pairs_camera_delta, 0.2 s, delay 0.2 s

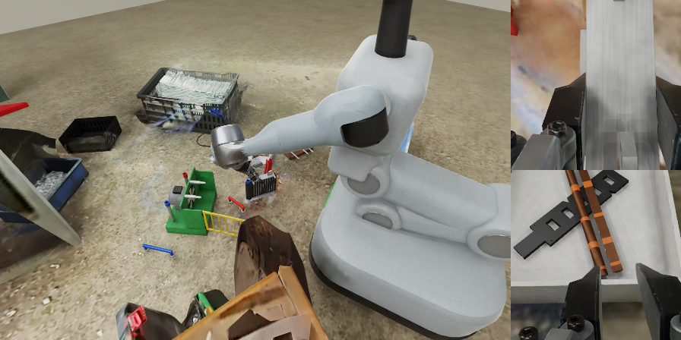R 114 -131 1545, -70 26 66, 36 -68 64, 20. L 27 50 1332, 53 42 73, 37 66 -65, 29. Camera 1090, 0 -70 -71

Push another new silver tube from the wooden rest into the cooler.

R: position x=+23 y=+5 z=+1 rotation rx=+0.4 ry=+4.2 rz=+5.4 grip=-1 | L: grip=-29
